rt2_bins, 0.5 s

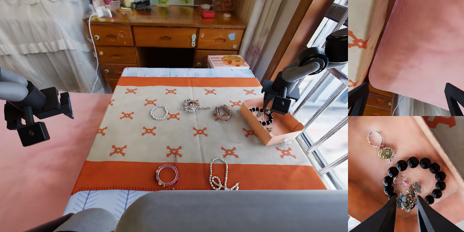R 460 -276 54, 0 0 -100, 45 89 0, 24. L 361 400 106, 23 10 -97, -43 90 -1, 89. Base. Camera 65 61 438, 69 -1 -73, -1 -100 0

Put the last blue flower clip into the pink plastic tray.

0 128 126 121 128 128 127 198 128 128 128 128 128 128 3 128 128 128
